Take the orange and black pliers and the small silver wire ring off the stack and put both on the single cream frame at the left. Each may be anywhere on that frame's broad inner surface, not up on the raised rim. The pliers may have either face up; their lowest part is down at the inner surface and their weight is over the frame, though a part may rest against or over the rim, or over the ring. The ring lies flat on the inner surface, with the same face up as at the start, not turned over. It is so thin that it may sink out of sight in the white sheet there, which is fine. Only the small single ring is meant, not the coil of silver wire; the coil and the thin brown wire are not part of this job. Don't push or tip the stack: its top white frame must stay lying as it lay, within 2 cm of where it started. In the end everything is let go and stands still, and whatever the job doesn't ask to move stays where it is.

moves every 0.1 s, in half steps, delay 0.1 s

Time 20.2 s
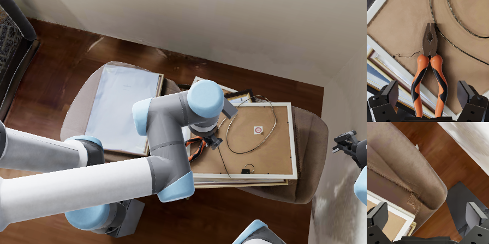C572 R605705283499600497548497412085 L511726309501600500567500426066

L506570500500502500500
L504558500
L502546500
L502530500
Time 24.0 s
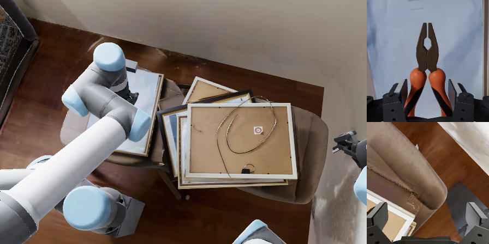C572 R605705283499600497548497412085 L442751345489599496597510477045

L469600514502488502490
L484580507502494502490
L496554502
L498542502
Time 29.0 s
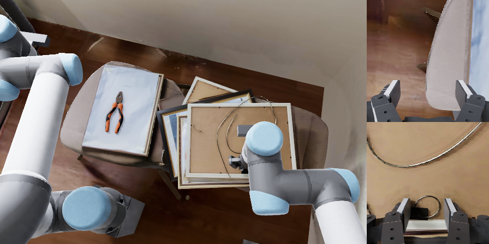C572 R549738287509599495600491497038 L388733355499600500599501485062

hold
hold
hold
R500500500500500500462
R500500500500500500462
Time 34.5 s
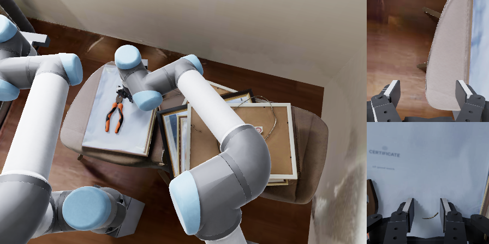C572 R455777358496600494600504497029 L388733356499600500599501485062

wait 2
R498498500502500502518
R498498500502500502518
R500498500500500502518
R502496502500500500510
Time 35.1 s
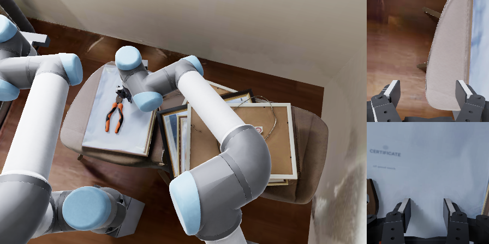C572 R455777358495600494600505497047 L388733356499600500599501485062

R500478502
R500462502
R500422500500500500524
R500392502500500500524
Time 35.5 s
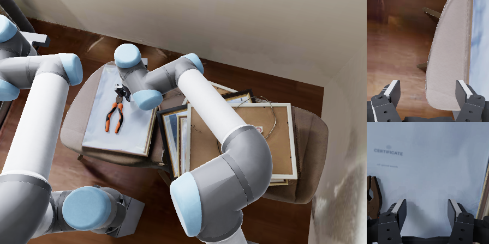C572 R455772357496600494600504497049 L388733356499600500599501485062

R500392502502500500521
R500414502502500500509
R500456502
R500476502
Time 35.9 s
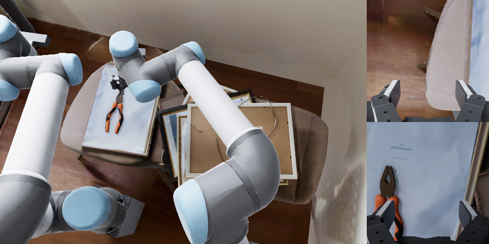C572 R455757357496600494600504497071 L388733356499600500599501485062

R500494502
R500494502
R500496502
R500496502
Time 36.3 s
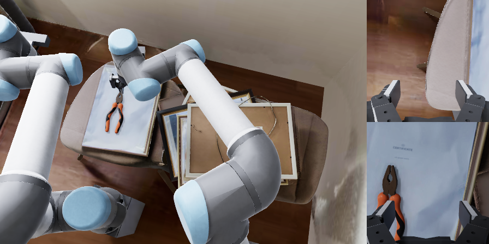C572 R455756358496600494600504497071 L388733356499600500599501485062

hold
hold
hold
hold
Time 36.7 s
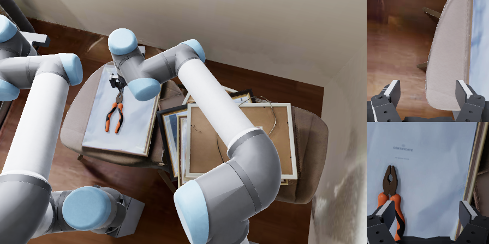C572 R455756358496600494600504497071 L388733356499600500599501485062

hold
hold
hold
hold
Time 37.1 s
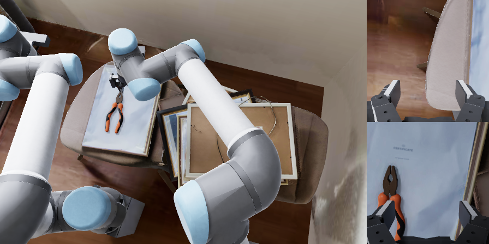C572 R455756358496600494600504497071 L388733356499600500599501485062

done
